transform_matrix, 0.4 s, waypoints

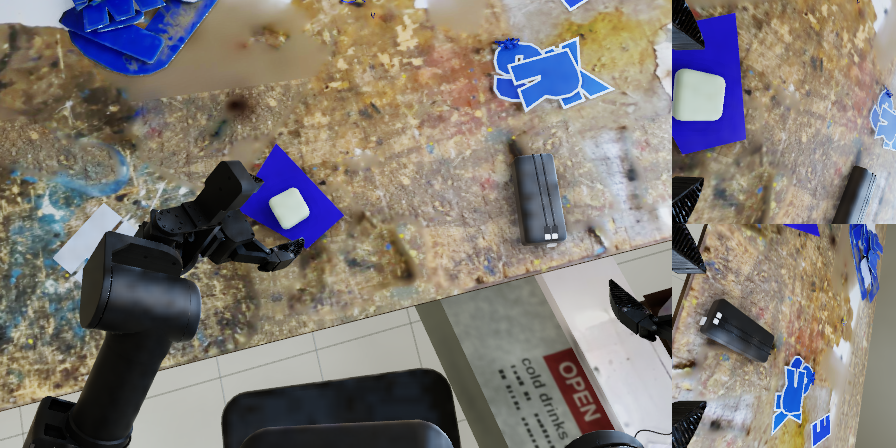R 260 -434 159, 74 33 -59, 40 -92 -1, 105. L 417 33 66, 26 -65 -72, -89 -44 8, 105. Camera 157 -8 1046, 23 -3 -97, -14 -99 0
right matrix: 0.546 0.395 0.739 0.260 0.225 -0.919 0.325 -0.434 0.807 -0.012 -0.590 0.159; gripper: 0.105
left matrix: 0.369 -0.894 0.256 0.417 -0.621 -0.442 -0.648 0.033 0.692 0.080 -0.717 0.066; gripper: 0.105

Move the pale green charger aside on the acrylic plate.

left matrix: 0.301 -0.931 0.207 0.431 -0.759 -0.366 -0.539 0.033 0.578 0.005 -0.816 0.054
